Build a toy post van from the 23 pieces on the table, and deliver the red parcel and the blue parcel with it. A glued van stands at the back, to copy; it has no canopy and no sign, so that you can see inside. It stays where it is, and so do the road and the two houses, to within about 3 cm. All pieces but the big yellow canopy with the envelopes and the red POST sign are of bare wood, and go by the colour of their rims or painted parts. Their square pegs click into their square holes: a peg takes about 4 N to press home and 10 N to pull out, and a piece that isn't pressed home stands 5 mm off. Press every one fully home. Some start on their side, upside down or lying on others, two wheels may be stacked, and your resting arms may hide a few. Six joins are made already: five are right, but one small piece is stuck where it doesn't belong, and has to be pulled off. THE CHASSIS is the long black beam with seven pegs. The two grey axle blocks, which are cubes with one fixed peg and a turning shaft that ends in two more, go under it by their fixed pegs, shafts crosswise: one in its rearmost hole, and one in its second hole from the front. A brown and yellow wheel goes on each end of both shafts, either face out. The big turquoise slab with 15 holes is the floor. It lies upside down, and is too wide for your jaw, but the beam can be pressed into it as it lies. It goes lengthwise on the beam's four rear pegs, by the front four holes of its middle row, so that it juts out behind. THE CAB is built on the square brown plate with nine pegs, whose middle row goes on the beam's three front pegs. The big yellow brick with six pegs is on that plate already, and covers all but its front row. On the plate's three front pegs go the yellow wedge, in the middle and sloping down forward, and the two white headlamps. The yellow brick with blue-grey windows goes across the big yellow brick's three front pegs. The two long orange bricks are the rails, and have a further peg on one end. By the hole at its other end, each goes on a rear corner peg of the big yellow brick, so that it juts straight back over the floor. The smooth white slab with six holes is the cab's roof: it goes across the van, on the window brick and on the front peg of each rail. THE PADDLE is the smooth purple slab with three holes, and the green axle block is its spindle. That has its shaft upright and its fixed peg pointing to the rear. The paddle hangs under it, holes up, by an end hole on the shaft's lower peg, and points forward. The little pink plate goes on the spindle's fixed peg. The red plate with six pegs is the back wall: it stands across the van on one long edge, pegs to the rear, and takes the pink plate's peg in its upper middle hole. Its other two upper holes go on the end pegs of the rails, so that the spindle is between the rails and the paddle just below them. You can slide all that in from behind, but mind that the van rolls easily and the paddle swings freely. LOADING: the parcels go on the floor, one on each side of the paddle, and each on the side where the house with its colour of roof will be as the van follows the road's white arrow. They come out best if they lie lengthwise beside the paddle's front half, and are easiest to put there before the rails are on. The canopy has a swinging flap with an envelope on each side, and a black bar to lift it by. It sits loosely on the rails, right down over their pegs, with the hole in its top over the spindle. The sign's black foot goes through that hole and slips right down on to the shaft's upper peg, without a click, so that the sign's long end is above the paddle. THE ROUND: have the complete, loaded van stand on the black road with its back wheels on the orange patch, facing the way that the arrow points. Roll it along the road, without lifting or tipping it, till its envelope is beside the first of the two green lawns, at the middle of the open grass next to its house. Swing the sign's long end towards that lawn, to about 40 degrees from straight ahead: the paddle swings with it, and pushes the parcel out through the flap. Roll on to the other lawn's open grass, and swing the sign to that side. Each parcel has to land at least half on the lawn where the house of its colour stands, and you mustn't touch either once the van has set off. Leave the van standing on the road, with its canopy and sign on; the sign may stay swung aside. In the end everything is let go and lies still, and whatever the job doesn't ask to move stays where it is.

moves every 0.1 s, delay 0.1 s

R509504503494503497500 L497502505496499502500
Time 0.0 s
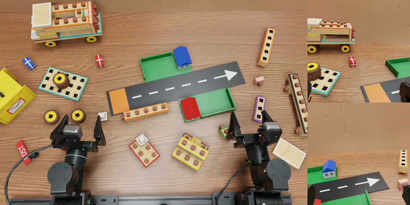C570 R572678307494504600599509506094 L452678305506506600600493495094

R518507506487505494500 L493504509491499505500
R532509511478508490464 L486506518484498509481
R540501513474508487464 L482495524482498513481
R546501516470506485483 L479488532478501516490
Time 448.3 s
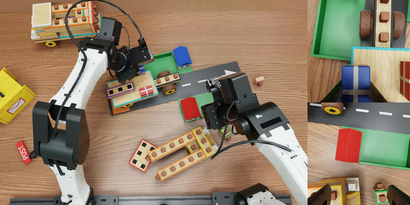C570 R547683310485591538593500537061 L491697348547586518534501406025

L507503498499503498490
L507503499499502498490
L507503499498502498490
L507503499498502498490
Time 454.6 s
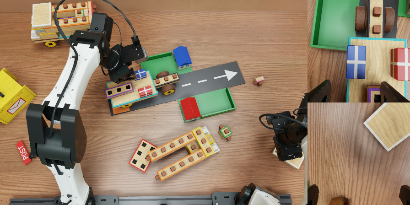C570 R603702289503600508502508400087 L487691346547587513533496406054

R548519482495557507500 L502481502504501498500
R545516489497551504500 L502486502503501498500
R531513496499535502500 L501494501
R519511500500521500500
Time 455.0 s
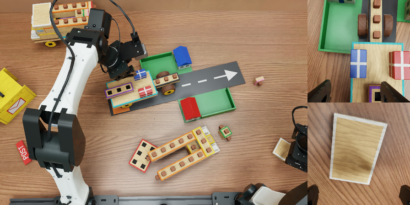C570 R617710283497600500450499414087 L487686347549586516532500405054

R509504503500510499500
R505500502500506499500
R503499501500504499500
R503498502500503499500
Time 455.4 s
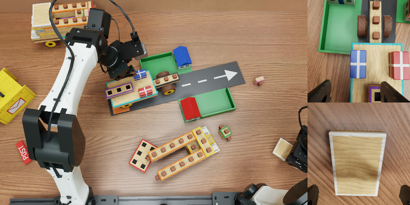C570 R618712283497600501444499417087 L487686347549585516532500405054

R503498502
R504498501
R503498501
R503498502
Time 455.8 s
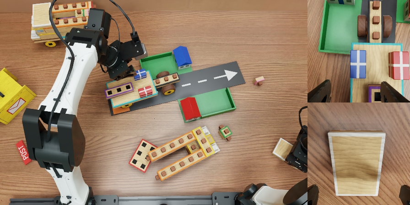C570 R618712283497600501442499418087 L487686347549585516532500405054

R503498502
R503498501
R502499500
hold
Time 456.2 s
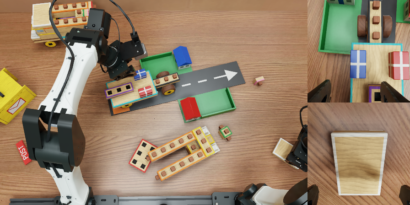C570 R619711283498600501442500419087 L487686347549585516532500405054

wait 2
R501508500499499499500
R502515500
R500515498498499500500
R494517494497498502500
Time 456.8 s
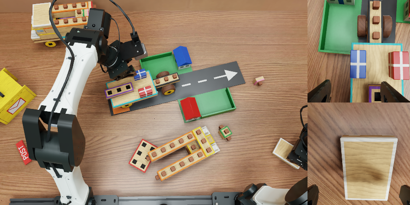C570 R621713285501600502442502419087 L487686347549585516532500405054

R491518494497498502500
R490519494497498502500
R490518494497497502500
R490515493497498502500
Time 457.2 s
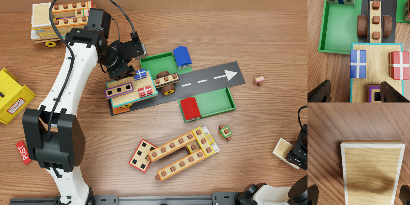C570 R622716285502600502442502419087 L487686347549585516532500405054

R490514493497498503500
R490514494498498503500
R491516494498498502500
R490513493498498502500
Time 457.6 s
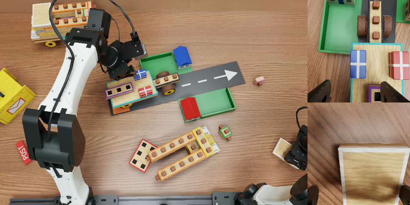C570 R622719285502600501442502419087 L487686347549585516532500405054

R490512493498498503500
R489509493497498503500
R490508494498498503500
R491507494498498502500
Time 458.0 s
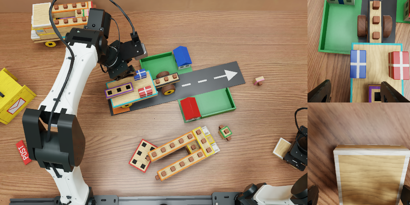C570 R622720285501600501442502419087 L487686347549585516532500405054

R491507494498498502500
R492505496499498502500
R495503498
R497501500
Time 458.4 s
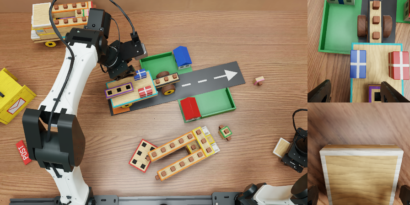C570 R620721283500600499442499418087 L487686347549585516532500405054

hold
hold
hold
R500499501500500500460
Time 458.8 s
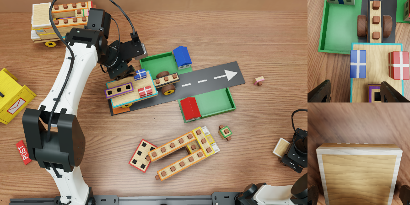C570 R619722283499600499443499418087 L487686347549585516532500405054

R500499501500500500460
R500499501500500500460
R500499501500500500460
R500499501500500500460
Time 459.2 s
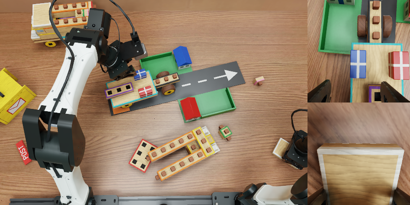C570 R619722283499600499443499418063 L487686347549585516532500405054

R501499500500501500460
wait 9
R501499502
R501499502
hold
hold
R501492501
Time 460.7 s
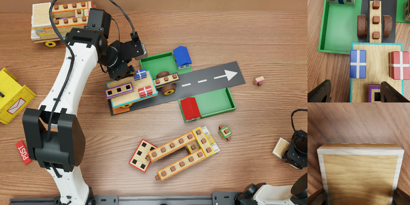C570 R619721283500600499443499418063 L487686347549585516532500405054

R500485500500499500490
R488473501501488500490
R478463503502477499490
R461460507503458498490
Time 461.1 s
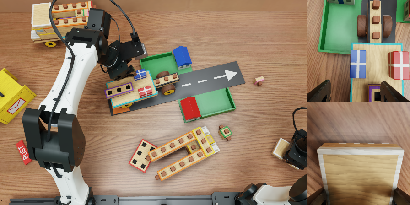C570 R615715282497600497449496414063 L487686347549585516532500405054

R450463509504444498490
R441468507503435499490
R438473504502431499490
R436477503501429500490
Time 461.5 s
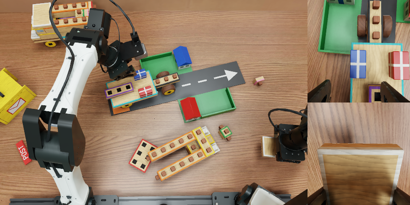C570 R596703286501600499509499400063 L487686347549585516532500405054

R436479502500429500490
R437479503501430500490
R438478505502431501490
R438480505502431501490
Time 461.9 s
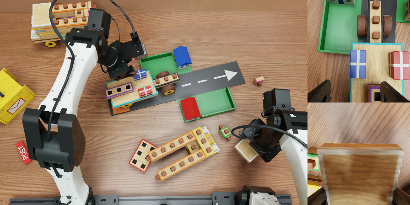C570 R574696287501600499576498435063 L487686347549585516532500405054

R437482504501431501490
R437486503499432500490
R437489502498432500490
R446499499499442500490
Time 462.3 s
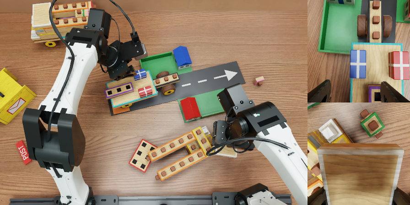C570 R552690289502600501600498502063 L487686347549585516532500405054

R455508497499451500490
R472514496499469500490
R483515498499482501490
R493510497499491501490
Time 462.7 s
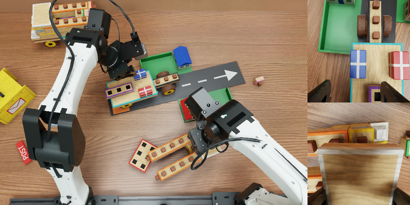C570 R541693288501600501592498540063 L487686347549585516532500405054

R498509495498494500490
R500508494498496499490
R501508494498496499490
R501508494498497499490
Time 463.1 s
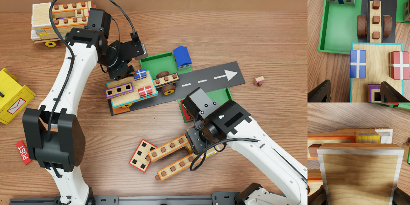C570 R540693289501600502591498542063 L487686347549585516532500405054

R501508494498497499490
R501506495498498499490
R500504497
R500502498
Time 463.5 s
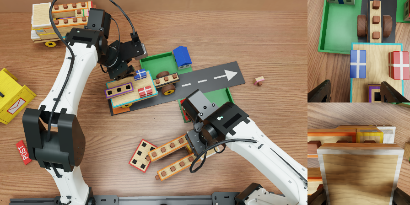C570 R540695287502600501590498544063 L487686347549585516532500405054

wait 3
R500501503
R501502506499500501490
R501502508
R499502505
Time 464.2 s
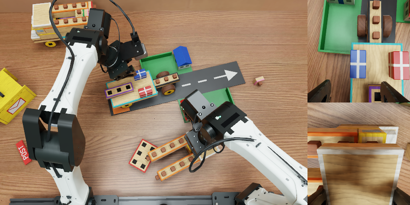C570 R540696288502600499589499545063 L487686347549585516532500405054

R497503503
R498502501
hold
hold
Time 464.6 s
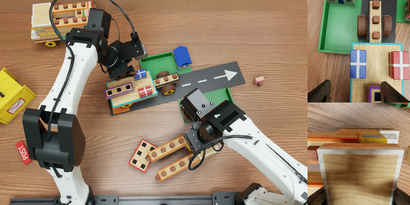C570 R540697288501600499589499545063 L487686347549585516532500405054

hold
hold
R499501500501501500490
R498503499502501501490
R498504499
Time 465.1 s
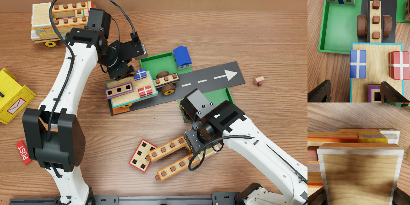C570 R539698288501600500589499545063 L487686347549585516532500405054

R500502498
R500499499
hold
R499497501
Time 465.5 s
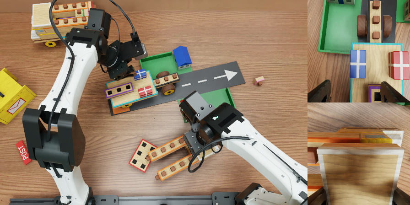C570 R539699288501600500589499545063 L487686347549585516532500405054

R500497501
R500497501
R500498501
R500498500
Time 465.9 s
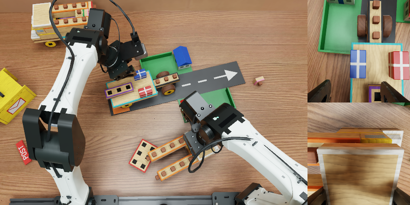C570 R539698288500600500590500545063 L487686347549585516532500405054

hold
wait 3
R502501499
R504501499499501499490
R504500499
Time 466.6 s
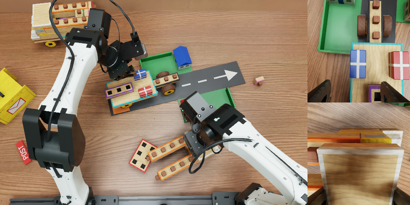C570 R539698288500600501590500544063 L487686347549585516532500405054

R503500500
R502500499
R502500499
R502500499
R502500499
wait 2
R501501500
R501501501
R501502501
R501503501
R501503500
R501503500
R501504500499500500490
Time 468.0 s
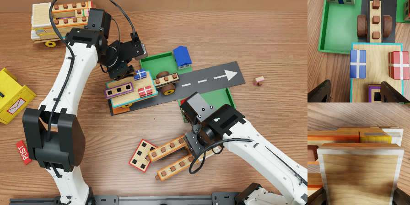C570 R539699287500600500590500544063 L487686347549585516532500405054

R502505499
R502505499
R502505499
R502505499
R502505499
R501505499
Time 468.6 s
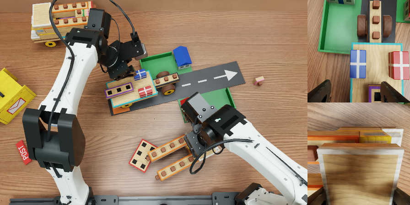C570 R540699287500600500590500544063 L487686347549585516532500405054

R501505499
R501505499
R501505499
R501505499
R501505499
R501505499
R501505499
R501505499
R500502499
R500499500500499499490
R500496500
R500493500
R500491502
R502489504
R503487508
R502485512
